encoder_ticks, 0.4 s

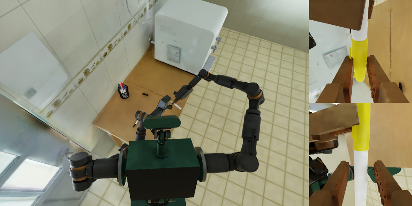R joints 40 70 136 66 -10 68 -30, 434 -129 221, -37 62 -69, 49 -50 -71, 23. L joints 21 125 107 94 8 -82 -75, 454 -88 222, 72 -49 -48, -34 35 -87, 12. Camera -119 46 1204, 49 -3 -87, -5 -100 1
2499,2847,3601,2797,1937,2818,1701,23,2290,3469,3271,3121,2141,1112,1190,12

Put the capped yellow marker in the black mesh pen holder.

2505,2844,3602,2773,1935,2852,1703,24,2290,3470,3272,3121,2141,1112,1189,0
